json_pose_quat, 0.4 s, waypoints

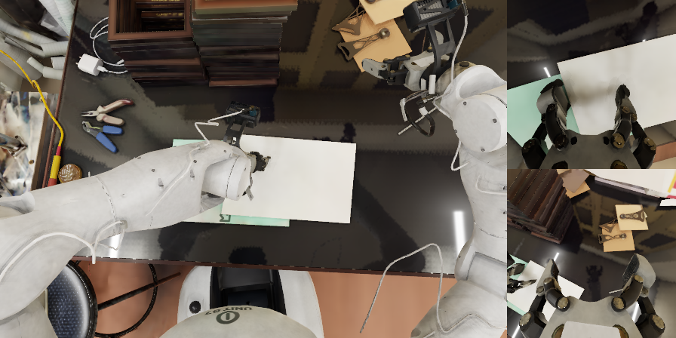R 560 -342 230, 78 23 -58, 27 -96 -2, 120. L 435 -54 16, 33 -23 -92, -37 -92 10, 86. Camera 252 -47 775, 19 -2 -98, -9 -100 0
{"right": {"position": [0.560, -0.342, 0.230], "rotation": [0.072, -0.883, -0.117, -0.450], "gripper": 0.120}, "left": {"position": [0.435, -0.054, 0.016], "rotation": [0.087, 0.963, -0.177, 0.186], "gripper": 0.086}}

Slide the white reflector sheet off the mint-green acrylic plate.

{"left": {"position": [0.426, -0.086, 0.015], "rotation": [0.091, 0.960, -0.194, 0.181], "gripper": 0.085}}
